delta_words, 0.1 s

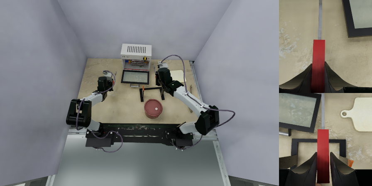R 156 758 520, -12 57 81, 99 3 13, 18. L -226 886 547, 14 53 84, 99 -1 -16, 18. Camera 979, 2 88 47, 100 -2 0

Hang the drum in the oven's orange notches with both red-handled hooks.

R right 32 up 22 near 33 tipnear 1 tipright 2 close 18 L left 22 down 24 away 8 tipaway 3 cw 2 close 17
